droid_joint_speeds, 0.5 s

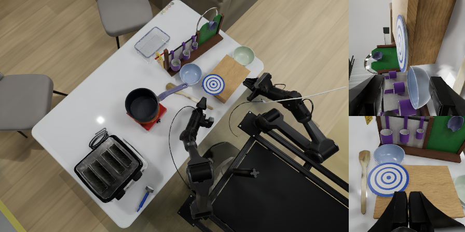R joints -17 29 -36 18 40 -20, 207 -302 245, 84 -7 -54, -3 -100 8, 0. L joints -40 123 -65 50 -47 59, 320 -132 110, 28 -94 -21, -3 22 -98, 49. Camera 216 227 1154, 16 -19 -97, -77 -64 0

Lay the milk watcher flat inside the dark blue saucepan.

[0.00, 0.00, 0.00, 0.00, 0.00, 0.00, 1.00, 0.00, -0.02, 0.00, 0.00, -0.02, -0.01, 0.43]
